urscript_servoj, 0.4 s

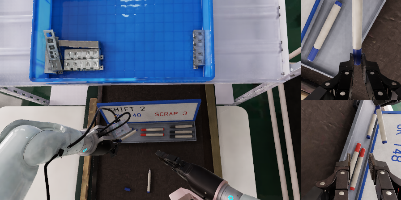R joints 50 -54 -58 74 -69 -28 -59, 406 19 146, 36 74 -57, 55 33 77, 23. L joints -94 67 82 -42 95 71 -52, 447 190 112, 3 -17 -98, -83 -55 7, 10. Camera 452 25 871, 22 6 -97, 5 -100 -5
servoj([0.8704, -0.9373, -1.0077, 1.2845, -1.2086, -0.4897, -1.0346]) # right
rq_move(194) # right
servoj([-1.6484, 1.1723, 1.4320, -0.7404, 1.6523, 1.2348, -0.9150]) # left
rq_move(230) # left

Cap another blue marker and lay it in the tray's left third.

servoj([0.9802, -0.9358, -1.1705, 1.3066, -1.3062, -0.3960, -0.6507]) # right
rq_move(191) # right
servoj([-1.6634, 1.1745, 1.4671, -0.7212, 1.7057, 1.2006, -0.7145]) # left
rq_move(255) # left
